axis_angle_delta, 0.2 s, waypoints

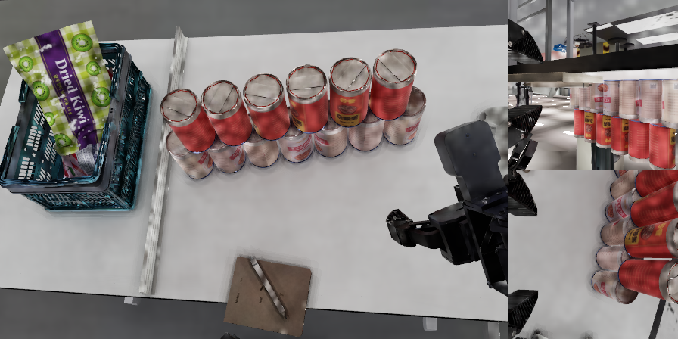R 357 -342 192, 48 19 -86, 35 -94 0, 84. L 169 -25 16, 84 -54 0, 0 0 100, 50. Camera 145 -206 866, 38 16 -91, 3 -99 -16

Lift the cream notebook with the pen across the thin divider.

right position: 0.6 -1.1 0.9; rotation: -0.01 -0.24 0.97 2.1; gripper: 8.5
left position: 0.0 0.0 0.0; rotation: -0.78 0.06 -0.62 0.1
